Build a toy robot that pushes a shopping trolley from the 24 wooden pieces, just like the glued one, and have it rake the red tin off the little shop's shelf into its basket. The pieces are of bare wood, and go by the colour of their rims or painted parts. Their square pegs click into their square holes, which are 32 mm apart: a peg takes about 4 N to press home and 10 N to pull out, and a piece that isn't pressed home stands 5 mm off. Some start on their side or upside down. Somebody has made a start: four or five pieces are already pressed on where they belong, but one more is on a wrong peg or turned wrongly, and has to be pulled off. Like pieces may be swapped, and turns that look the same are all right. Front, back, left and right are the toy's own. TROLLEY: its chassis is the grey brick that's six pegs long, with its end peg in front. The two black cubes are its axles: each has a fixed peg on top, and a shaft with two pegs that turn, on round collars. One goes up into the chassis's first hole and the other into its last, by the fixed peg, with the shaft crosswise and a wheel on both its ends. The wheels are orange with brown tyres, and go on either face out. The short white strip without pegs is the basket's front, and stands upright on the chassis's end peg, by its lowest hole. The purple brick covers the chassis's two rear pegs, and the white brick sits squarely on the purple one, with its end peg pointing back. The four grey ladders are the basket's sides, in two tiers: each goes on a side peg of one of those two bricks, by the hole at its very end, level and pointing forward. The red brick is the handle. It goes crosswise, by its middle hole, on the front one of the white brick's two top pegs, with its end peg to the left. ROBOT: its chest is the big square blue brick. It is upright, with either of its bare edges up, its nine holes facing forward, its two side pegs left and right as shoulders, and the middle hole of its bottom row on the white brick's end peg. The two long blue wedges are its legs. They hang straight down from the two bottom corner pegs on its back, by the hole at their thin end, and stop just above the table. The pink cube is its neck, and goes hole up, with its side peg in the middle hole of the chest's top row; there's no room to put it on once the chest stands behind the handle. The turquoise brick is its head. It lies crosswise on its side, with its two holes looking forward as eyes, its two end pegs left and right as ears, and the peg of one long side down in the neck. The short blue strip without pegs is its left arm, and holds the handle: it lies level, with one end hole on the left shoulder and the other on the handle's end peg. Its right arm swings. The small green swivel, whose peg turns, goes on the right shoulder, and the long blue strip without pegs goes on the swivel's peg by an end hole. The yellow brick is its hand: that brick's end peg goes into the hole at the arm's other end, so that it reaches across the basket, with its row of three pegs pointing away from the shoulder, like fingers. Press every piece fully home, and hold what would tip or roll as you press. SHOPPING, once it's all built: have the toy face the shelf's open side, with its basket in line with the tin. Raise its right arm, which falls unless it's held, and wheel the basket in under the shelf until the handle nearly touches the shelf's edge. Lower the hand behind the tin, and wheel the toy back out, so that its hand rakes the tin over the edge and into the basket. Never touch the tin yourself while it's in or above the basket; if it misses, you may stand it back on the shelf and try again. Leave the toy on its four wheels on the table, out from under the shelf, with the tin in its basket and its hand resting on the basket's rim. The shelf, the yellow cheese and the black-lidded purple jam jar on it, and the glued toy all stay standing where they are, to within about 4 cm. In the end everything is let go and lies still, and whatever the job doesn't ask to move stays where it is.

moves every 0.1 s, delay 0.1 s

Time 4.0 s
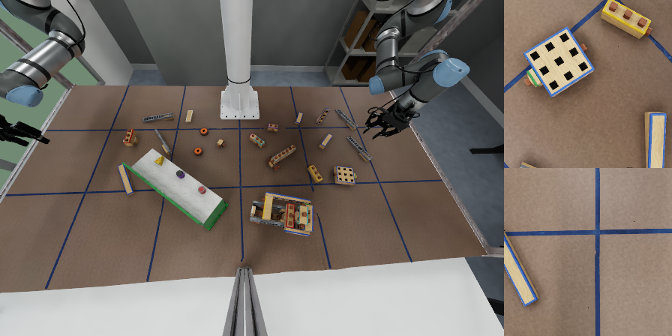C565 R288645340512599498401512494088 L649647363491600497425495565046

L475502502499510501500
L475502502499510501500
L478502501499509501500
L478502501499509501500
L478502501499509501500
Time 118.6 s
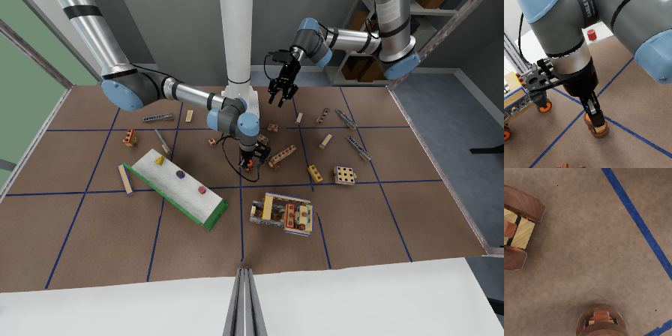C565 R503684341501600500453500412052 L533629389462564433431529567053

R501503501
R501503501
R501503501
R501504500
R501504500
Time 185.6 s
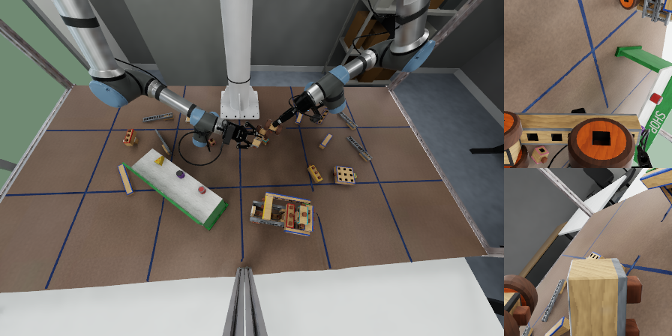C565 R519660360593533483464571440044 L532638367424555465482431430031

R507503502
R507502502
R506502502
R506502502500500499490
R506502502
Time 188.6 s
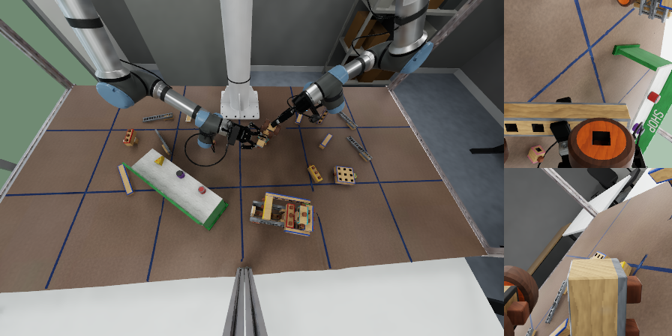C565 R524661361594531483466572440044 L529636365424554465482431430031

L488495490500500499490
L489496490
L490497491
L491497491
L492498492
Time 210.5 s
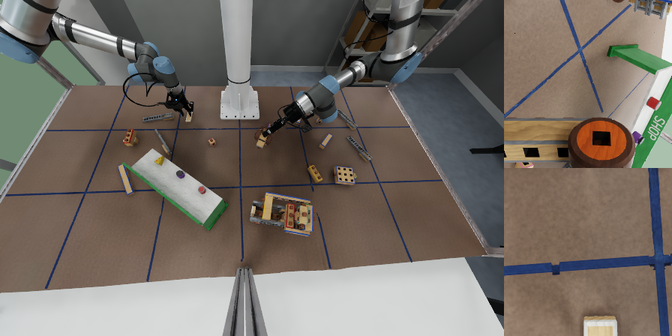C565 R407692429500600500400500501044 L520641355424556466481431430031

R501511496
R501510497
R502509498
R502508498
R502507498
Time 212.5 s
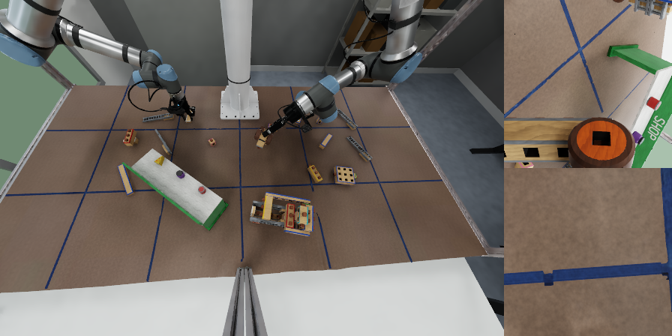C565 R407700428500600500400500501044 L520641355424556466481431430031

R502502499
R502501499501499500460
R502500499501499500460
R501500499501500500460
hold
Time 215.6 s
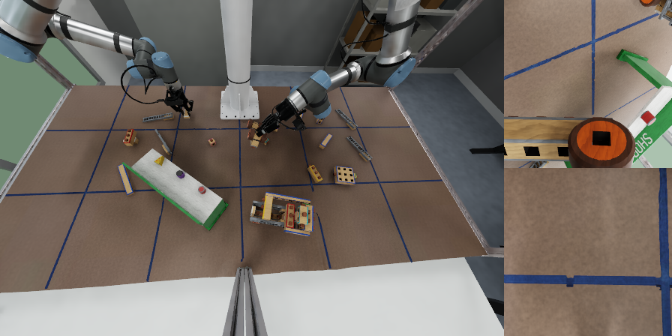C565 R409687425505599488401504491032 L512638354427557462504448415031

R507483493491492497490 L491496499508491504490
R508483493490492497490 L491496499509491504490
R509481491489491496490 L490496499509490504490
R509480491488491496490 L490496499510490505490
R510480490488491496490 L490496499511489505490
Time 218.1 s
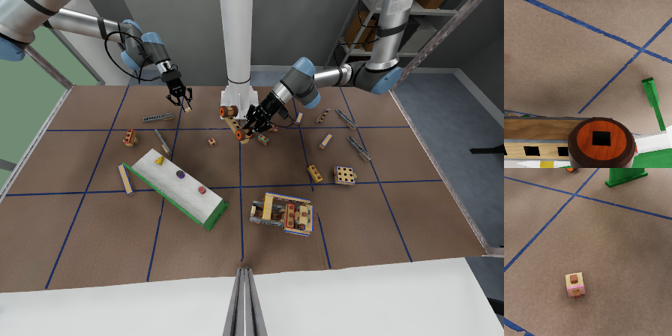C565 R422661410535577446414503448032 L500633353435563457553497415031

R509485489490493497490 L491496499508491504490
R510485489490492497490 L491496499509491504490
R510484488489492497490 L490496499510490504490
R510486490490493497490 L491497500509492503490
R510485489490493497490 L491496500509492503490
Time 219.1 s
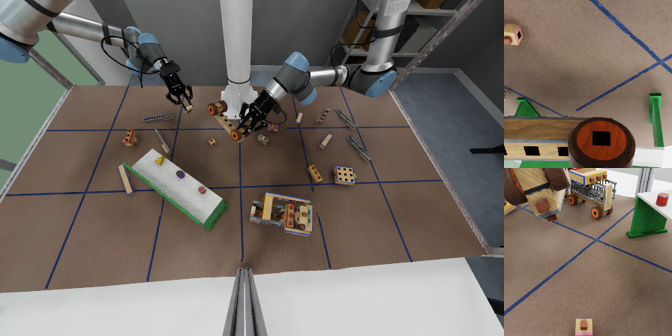C565 R428652403549562439424496435032 L494631352438566457567516428031

R510483487490493497490 L488495500508491504490
R511483487490493497490 L487495499509491504490
R511482487490493497490 L486495499509491504490
R511483487490493497490 L486495499508492503490
R511483488491493497490 L490497500506494502490
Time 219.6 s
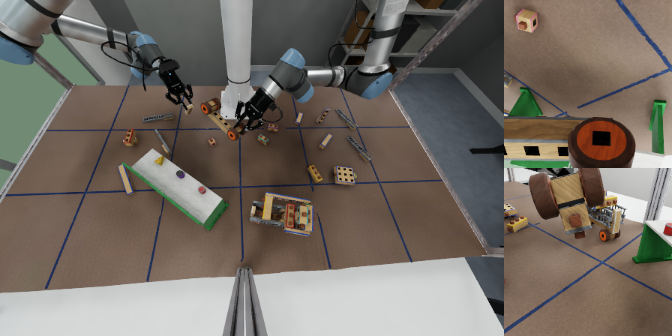C565 R431646399555554437428491431032 L491630352439567457573525436031

R511483487491493497490 L493499500504496501490
R511483487491493497490 L496500501503498501490
R511483487491493497490 L498501500
R511482487491493497490
R510485489492494497490
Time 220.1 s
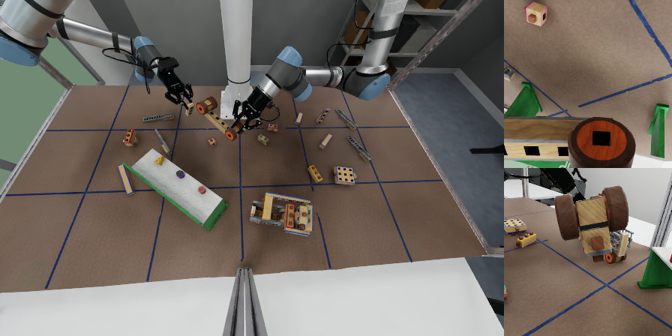C565 R434641395561547436433487427032 L489629352440568458574528439031

R510485489492494497490
R510484489492494497490
R510484489492494498490
R510484489493494498490
R510485490493495498490
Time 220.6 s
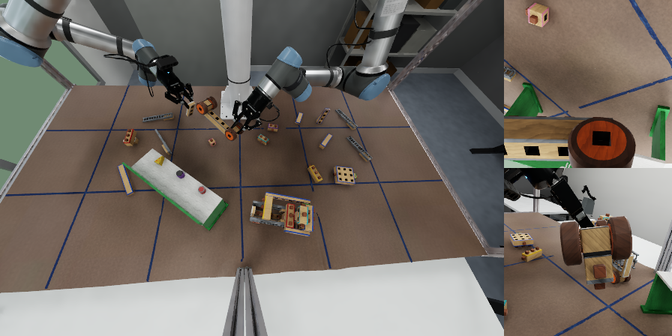C565 R437636392566540437438482424032 L489630352440568458574529439031

R509486490494495498490
R508487491494496498490
R507488492495496498490
R506491494496497499490
R505492495496497499490
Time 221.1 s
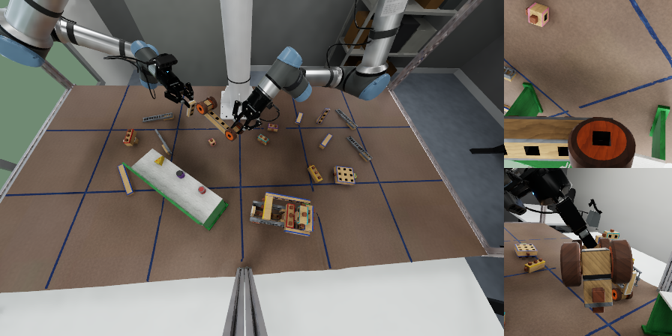C565 R440632389570535437441479422032 L489629352440568458574529439031

R505493495497498499490
R505493495497498499490
R505493495497498499490
R504494496498498499490
R504494496
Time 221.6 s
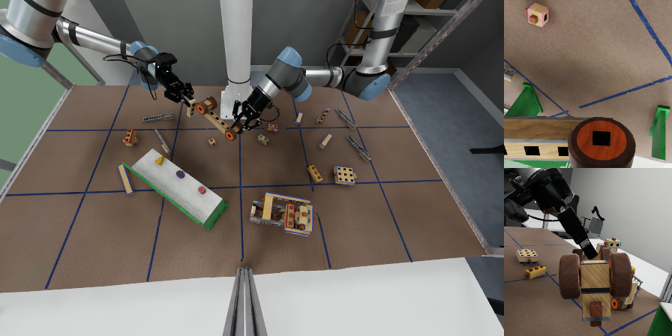C565 R441629388572532438442477422032 L489629352440568458574529439031

R503495496498499499490
R503495497
R503495497498499499490
R503496497
R503497498
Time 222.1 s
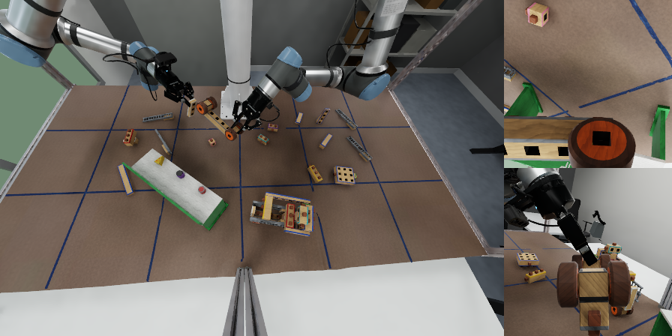C565 R442628387572530438443476421032 L489629352440568458574529439031

R502497498499499500490
R502498498
R502497498499499500490
R502497498
R503496498498499499490
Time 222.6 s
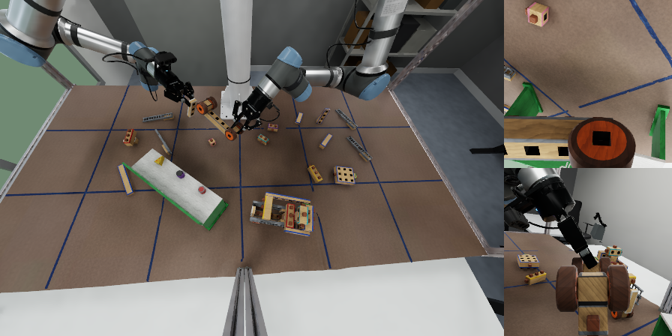C565 R442627386573530439444475421032 L489629352440568458574529439031

R503496498
R503496498
R502497498
R502498498499499500490
R502499498
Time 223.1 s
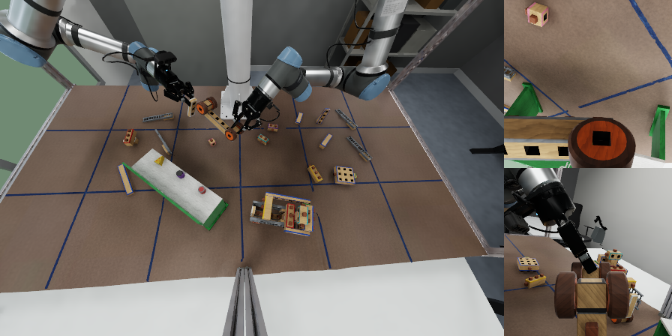C565 R443626385574529439444475421032 L489629352440568458574529439031

hold
hold
hold
hold
hold
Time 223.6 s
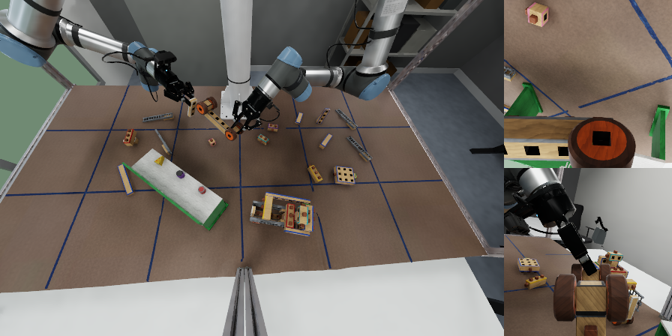C565 R443625385574528439445474421032 L489629352440568458574529439031

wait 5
R502500501
R505500501500500499490
R507501501500500498490
R509501502
R509501502501500497490
R509501502
R507501501
R506501500
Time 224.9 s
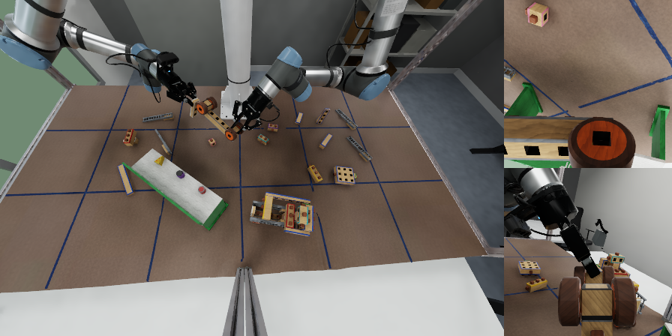C565 R446626385575527439444476421032 L489629352440568458574529439031

R505501499
R505501498
R504501497
R504501497
R504501498
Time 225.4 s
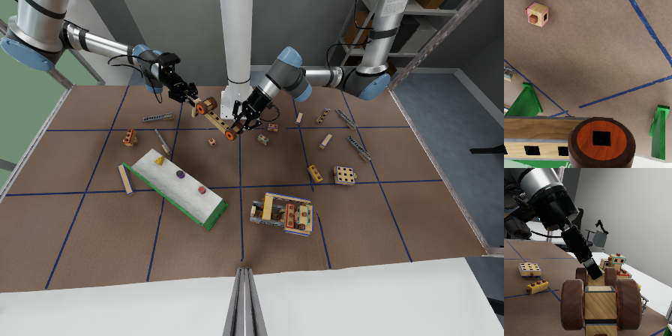C565 R447626385575527439444476421032 L489629352440568458574529439031

R504501498
R503501498
R502501498
R502501498
R502501498
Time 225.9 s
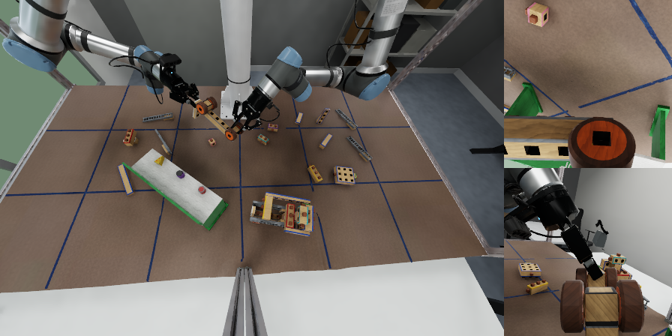C565 R448627384575527439444476421032 L489629352440568458574529439031

R503501498
R503501498
R503501497
R503501497
R502500498
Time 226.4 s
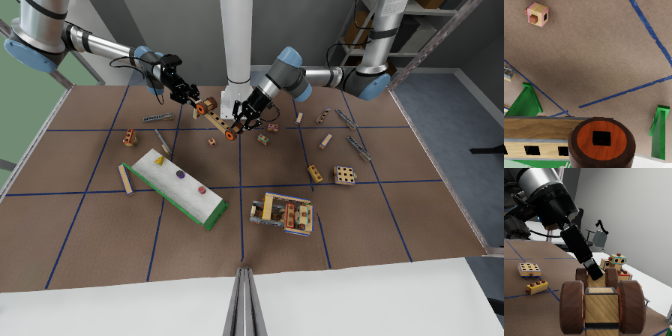C565 R449627383575527439444476421032 L489629352440568458574529439031

R502500499
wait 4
R500501499
hold
R501501498
R502501498
R502501498
R503501498
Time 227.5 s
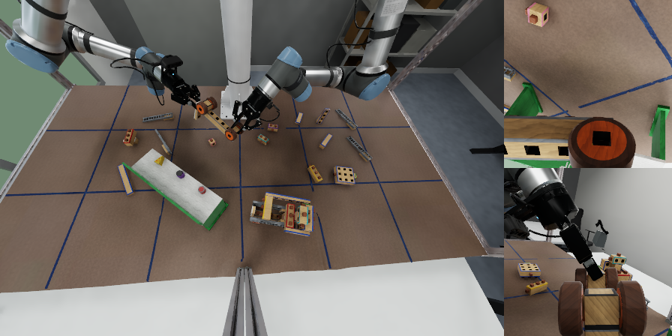C565 R450627383575527439444476421032 L489629352440568458574529439031

R503501498
R503501498
R503501498
R502501498
R502501499
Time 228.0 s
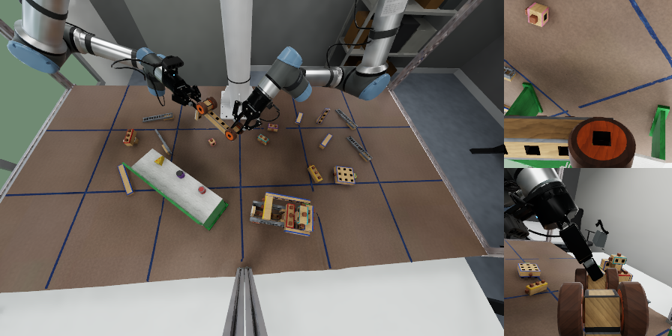C565 R451627382575527439444476421032 L489629352440568458574529439031

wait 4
R500500499
R501500499
R502501498
R502501498
R503501498
R503501498
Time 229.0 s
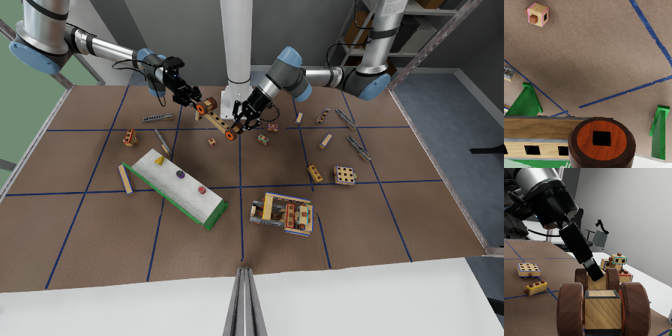C565 R452628382575527439444476421032 L489629352440568458574529439031

R503501498
R503501497
R503501497
R503501497
R502501498
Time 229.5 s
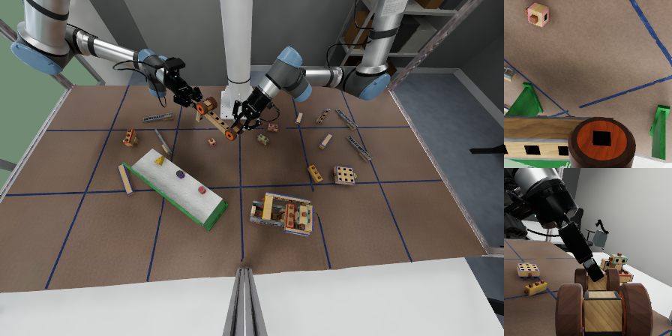C565 R453628381575527439444476421032 L489630352440568458574529439031

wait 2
L499499501
L498499501
L498499501
L498499501
L498499501
R500499500500500500514 L498499501
R500499500500500500510 L498499501
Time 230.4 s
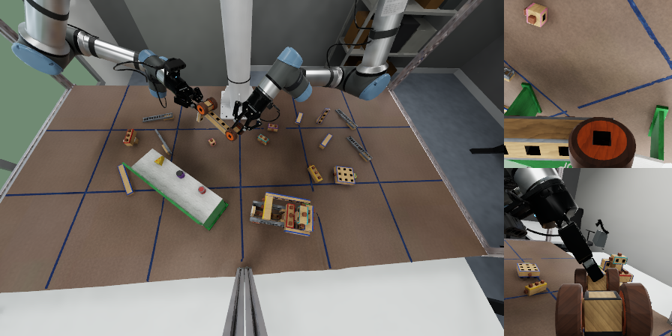C565 R453628380575527439444476421032 L490630352440568458574528440031

R500500500500500500510 L498499501
R500499500500500500510 L498499501
R500499500500500500510 L498499501
hold
hold
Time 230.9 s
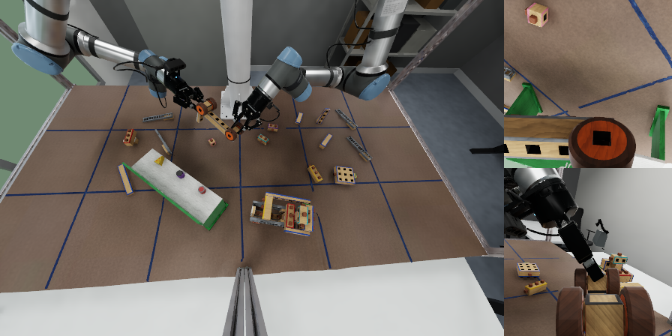C565 R453628380575527439444476421041 L489630352440568458574529439031

hold
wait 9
R496499504
R491498507
R490497508
R487495511
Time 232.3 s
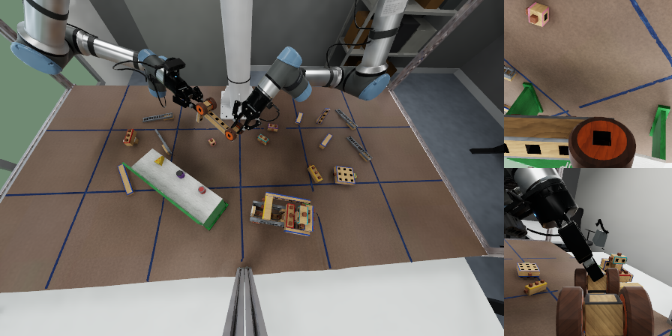C565 R452628381575527439444476421041 L489629352440568458574529439031

R486494512
R484494513
R484494513
R484491513
R485489513
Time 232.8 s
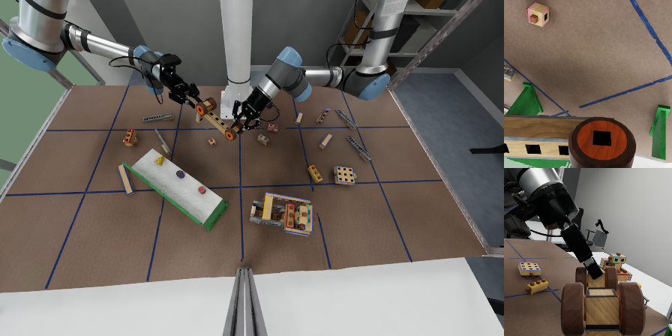C565 R447626385575527439444476421041 L489629352440568458574529439031

R485486512
R485485512
R485484512
R488487510
R490485508 L503503505502498502490
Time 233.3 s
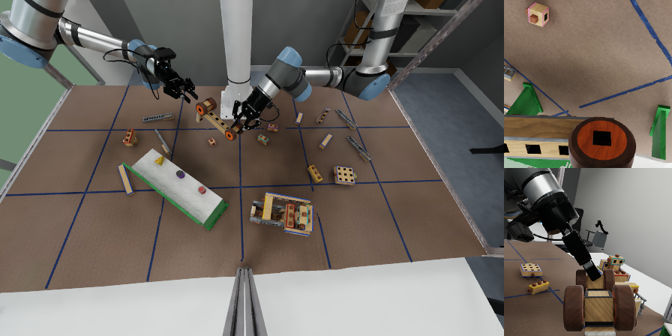C565 R443622389575527439444476421041 L489629352440568458574529439031

R491483507 L505506509504496505490
R492481507 L507509514507495508490
R492481506 L508508514507494509490
R494486505 L508509516509493511490
R496490503 L509510517510492513490
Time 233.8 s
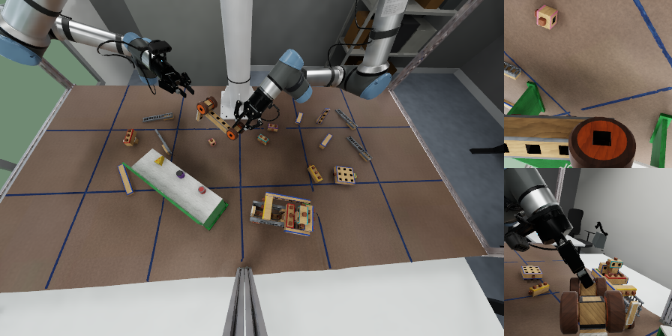C565 R440617391575527439444476421041 L491632355437566459575537445031

R498495502 L508509516511492513490
R499497501 L509510516512491515490
L509511517513490516490
L508510514512492514490
L508511515513491515490
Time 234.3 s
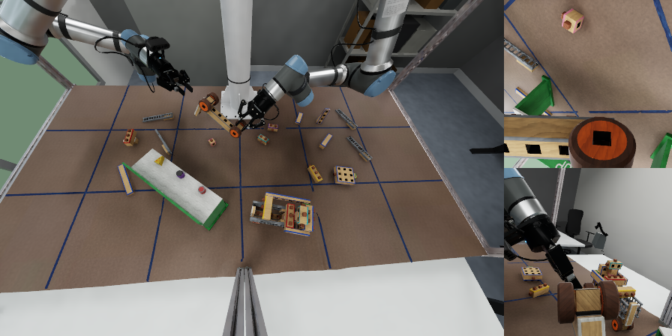C565 R440616391575527439444476421041 L493635360431561461572554457031

L508511515514490517490
L507509512511492514490
L507509513512490515490
L508510514513490516490
L506508511511492513490
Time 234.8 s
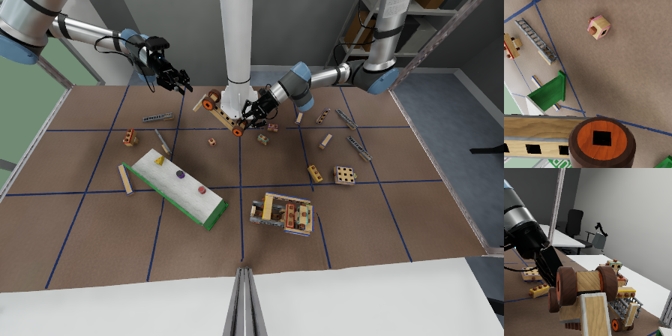C565 R440616391575527439444476421041 L495637364426555462566569471031

L507509512513491515490
L508509513514490516490
L509510515515488518490
L509511516517487520490
L510512517517487520490
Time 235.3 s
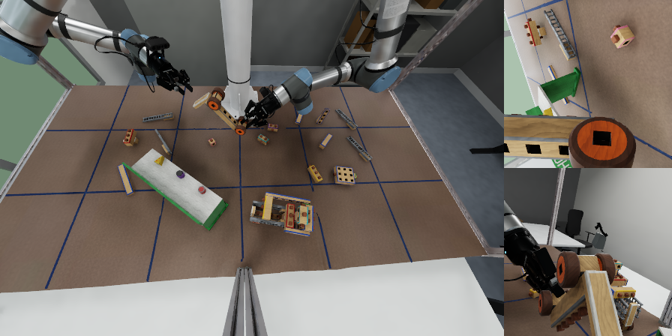C565 R440616391575527439444476421041 L498640368421548462555583489031

L510512517518487521490
L508510514514490516490
L508510514514490516490
L509510514514490516490
L507508511511491513490
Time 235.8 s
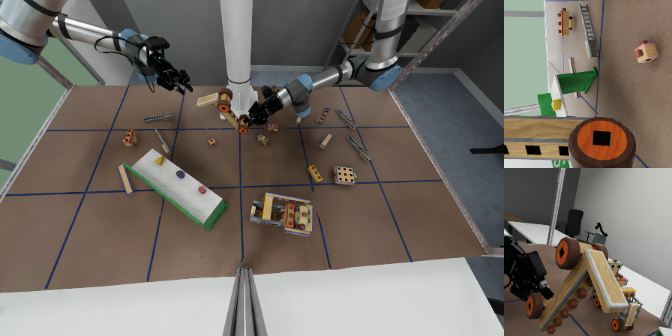C565 R440616391575527439444476421041 L500643373418539459539592509031

L508509512511491514490
L508509512511491513490
L508509512511491513490
L506507509508493510490
L506506509508494509490
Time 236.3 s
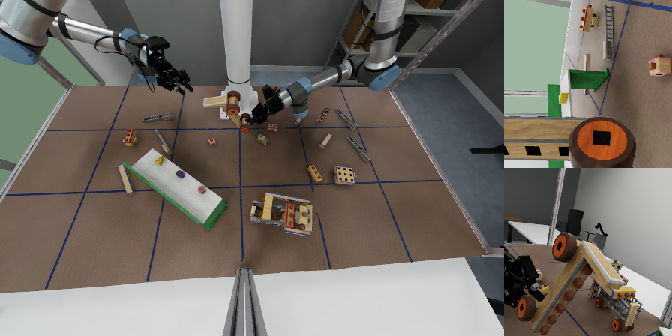C565 R440616391575527439444476421041 L502646377416533456525594523031

L505506508507495509490
L506506509507495508490
L506507509507495508490
L505506508506495508490
L505505507505496506490
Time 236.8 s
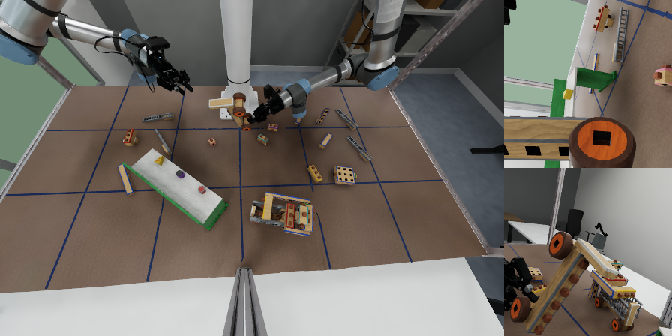C565 R440616391575527439444476421041 L504648379416529454515594531031

L504505506504496505490
L504505505504497504490
L504505505503497504490
L504504505503498504490
L503504505503498504490
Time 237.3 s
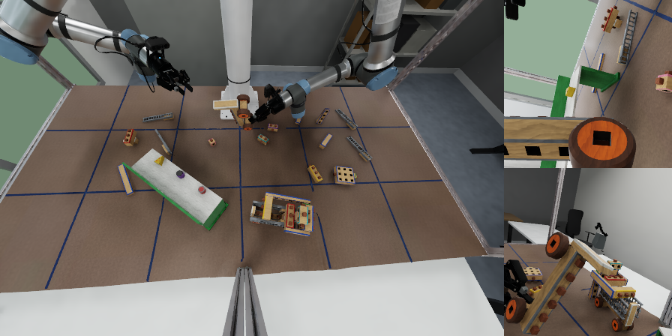C565 R440616391575527439444476421041 L505649381416526452509593536031

L503503504503498503490
L503503504502498503490
L503503503502498502490
L503503503502498502490
L502503503502498502490
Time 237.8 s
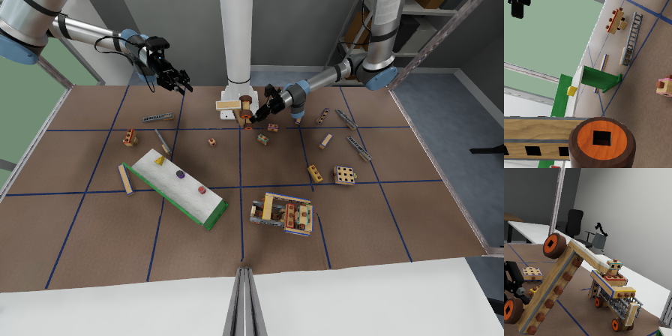C565 R440616391575527439444476421041 L506650382416525451506592538031

L502503503
L502502503
L502502503501499502490
L502502502502499502490
L503503502502499502490
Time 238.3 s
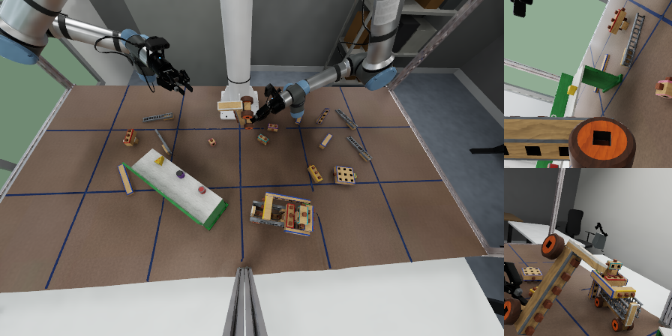C565 R440616391575527439444476421041 L506650384416525451504592540031

L503503502502498502490
L503503503502498502490
L502502502
L501501501
hold
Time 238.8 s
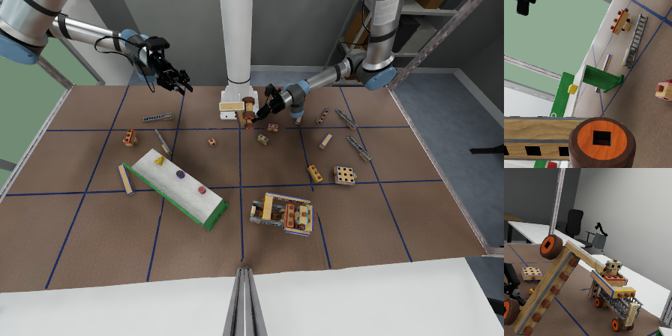C565 R440616391575527439444476421041 L507651384417524450501591542031

hold
hold
R505503499501498499505
R511506497503497499505
R515509496504496498505
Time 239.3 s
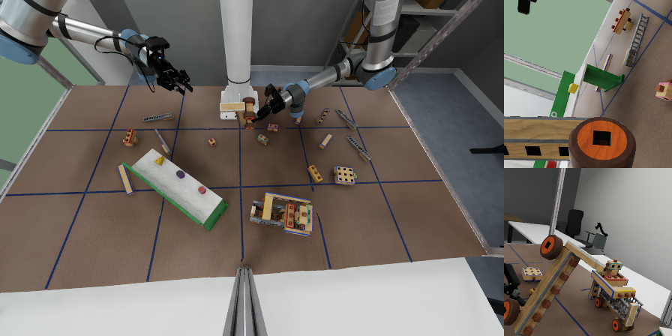C565 R440616391575527440444477420041 L507651384417524450501591542031

R519511495505495498505
R518511495505495498500
R519511495506494498500
R519511495507493497500
R520512494508492497500
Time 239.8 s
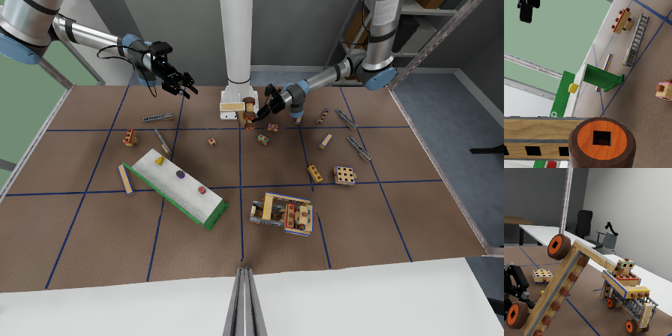C565 R446619390579528446449483416047 L507651384417524450501591542031

R520512494509491497500
R518511495508492497500
R518511495508492497500
R518511495509492497500
R519512495509491496500
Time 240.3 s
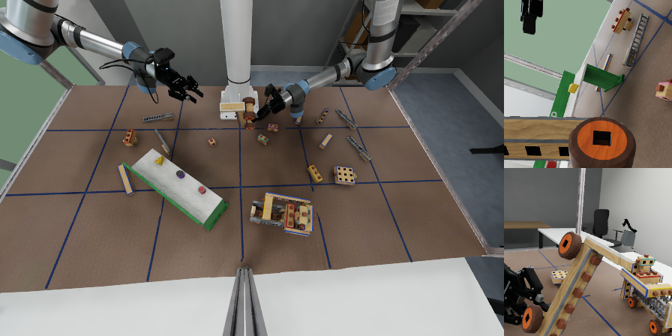C565 R451623388585529455456492411047 L507651384417524450501591542031

R519512495510490496500
R520512494510490496500
R520511494510489496500
R521511494511489496500
R519511495510490496500
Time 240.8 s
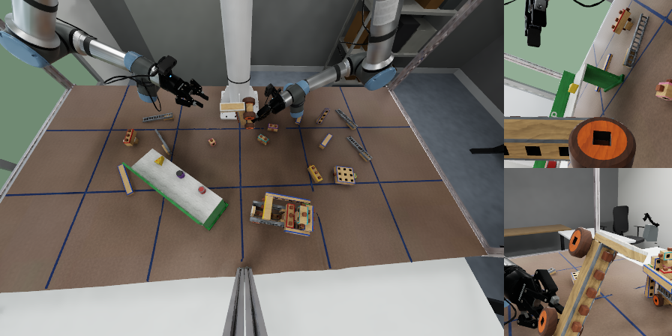C565 R457626387590530468465503406047 L507651384417524450501591542031

R519511495510490496500
R519511495510490496500
R520511495511489496500
R518510495510490496500
R519510495510490496500
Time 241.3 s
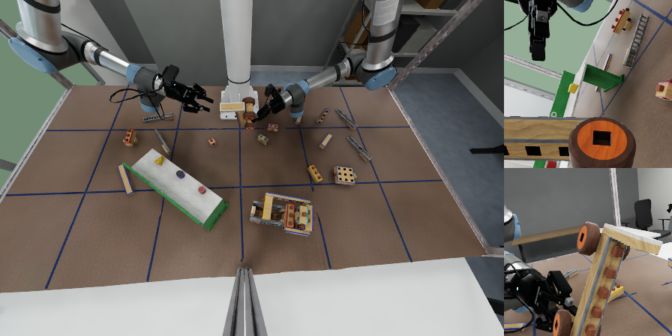C565 R464630385594528482477516404047 L507651384417524450501591542031

R519510494510490496500
R520511494510490496500
R520511494510490496500
R519511494509490496500
R518510495509491496500
